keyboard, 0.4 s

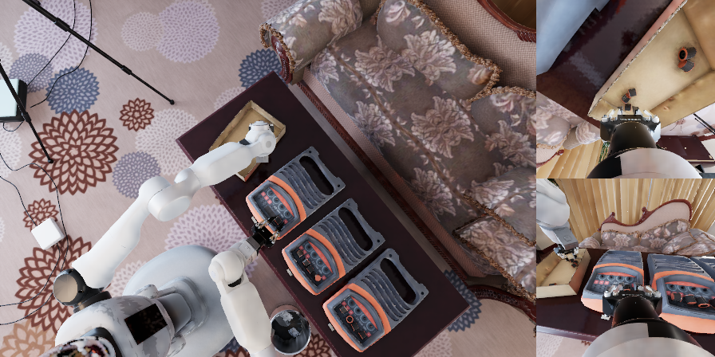R 42 1348 121, 56 62 56, 70 0 -71, 30. L -26 1425 504, -2 87 50, -100 0 -3, 30. Camera 1447, 0 98 20, 100 0 0

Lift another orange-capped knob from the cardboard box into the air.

R> a11 r21 s2 i1 q2 l5 z10 L> a1 f2 w2 x22
